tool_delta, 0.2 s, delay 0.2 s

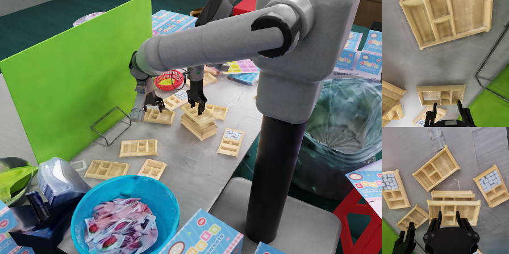R 16 762 1023, 0 100 0, 58 0 -81, 35. L -155 806 1084, 6 94 35, -98 0 18, 54. Camera 849, 0 64 77, 100 1 0

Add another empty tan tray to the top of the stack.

R501502520500500500488 L508498519500501500501
